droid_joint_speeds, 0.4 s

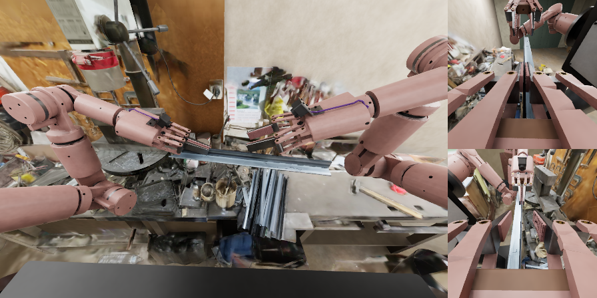R joints -30 81 104 -124 86 118 5, 333 -64 548, 11 87 -47, 99 -13 0, 37. L joints -135 -104 89 -129 -72 109 9, 346 55 507, -13 -94 -32, -99 14 1, 3. Torso joints 270. Base. Head 0 41. Camera 60 -2 758, 75 1 -66, 3 -100 1

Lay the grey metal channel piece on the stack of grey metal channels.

[-0.11, 0.02, -0.03, -0.07, -0.04, -0.04, -0.03, 0.66, 0.00, 0.00, 0.00, 0.00, 0.00, 0.00, 0.00, 1.00, 0.000, 0.000, 0.000, 0.000, 0.00, 0.00]
